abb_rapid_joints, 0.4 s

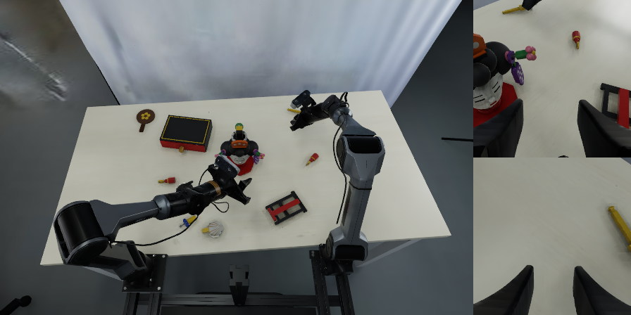R joints -4 126 -90 37 40 -70, 520 -262 93, 45 34 -83, 63 -77 3, 31. L joints -57 83 -37 -31 -12 23, 234 -27 180, 57 -65 -51, -75 -67 2, 42. Camera -161 4 934, 53 -2 -85, -5 -100 -1
T_ROB_R: MoveAbsJ [-3.7,125.8,-90.4,37.0,39.7,-69.7], vmax, fine, tool0;
T_ROB_R: g_MoveTo 30.7;
T_ROB_L: MoveAbsJ [-56.6,83.3,-36.9,-31.2,-12.2,23.0], vmax, fine, tool0;
T_ROB_L: g_MoveTo 41.8;

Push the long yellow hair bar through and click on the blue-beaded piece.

T_ROB_R: MoveAbsJ [-4.4,130.1,-95.6,32.0,36.3,-78.5], vmax, fine, tool0;
T_ROB_R: g_MoveTo 30.8;
T_ROB_L: MoveAbsJ [-55.1,75.7,-29.3,-24.9,1.7,22.8], vmax, fine, tool0;
T_ROB_L: g_MoveTo 46.6;
